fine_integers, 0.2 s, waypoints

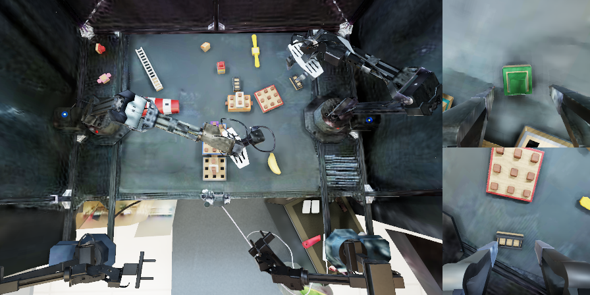R 155 -303 131, 2 5 -100, 81 58 4, 47. L -132 -81 35, 11 -24 -97, -91 -41 -1, 55. Camera -310 -5 1035, 19 -1 -98, -1 -100 1
15479,-30322,13109,-14300,-27917,-768,4676,-13185,-8134,3485,25072,-16170,3389,5459

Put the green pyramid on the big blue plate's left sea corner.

15405,-30603,11912,-14243,-27793,-13,4818,-12478,-8530,2355,25308,-16043,3432,5382
